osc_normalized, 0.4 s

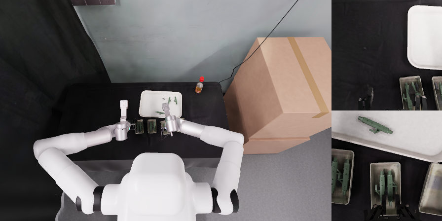R 429 -49 34, 25 5 -97, 21 -98 1, 16. L 461 206 93, 58 5 -81, 8 -100 0, 70. Camera -4 -22 1184, 45 -1 -90, 1 -100 1

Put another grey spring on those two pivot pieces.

[0.043, 0.008, 0.117, 0.000, -0.002, 0.002, 0.58, 0.000, 0.000, 0.000, 0.000, 0.000, 0.000, -0.99]
